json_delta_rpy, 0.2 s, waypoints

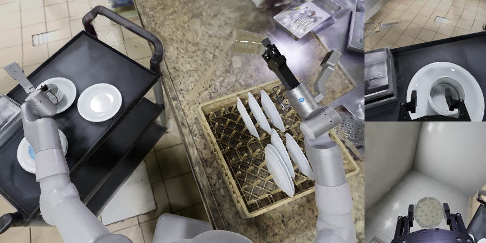R 617 -44 518, 61 72 33, 50 -2 -87, 50. L 505 792 170, 44 67 -60, 84 -54 1, 50. Camera 121 80 1026, 41 9 -91, 22 -98 0

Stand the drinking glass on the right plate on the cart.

{"right": {"position": {"x": -1.1, "y": 3.7, "z": 4.2}, "rotation": {"roll": 0.8, "pitch": -0.2, "yaw": 0.6}, "grip": 0.13}, "left": {"position": {"x": 0.0, "y": 0.1, "z": 0.1}, "rotation": {"roll": 0.0, "pitch": -0.1, "yaw": 0.0}, "grip": 0.71}}
